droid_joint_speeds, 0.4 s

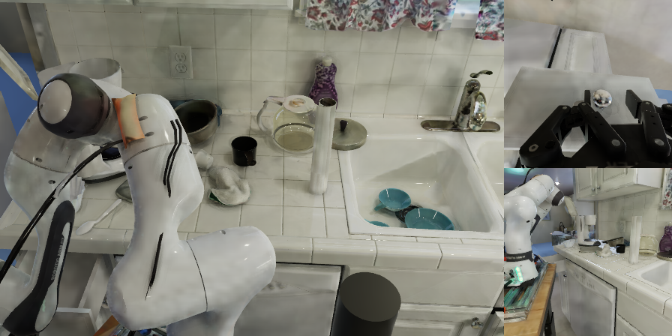R joints 52 56 49 -131 -106 118 149, -72 472 78, 40 25 -88, -55 84 -1, 52. Camera -381 -305 1095, 69 37 -62, 48 -88 0

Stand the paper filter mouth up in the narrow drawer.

[-0.81, -0.47, 0.51, -0.22, 0.54, 0.46, -0.68, 0.40]
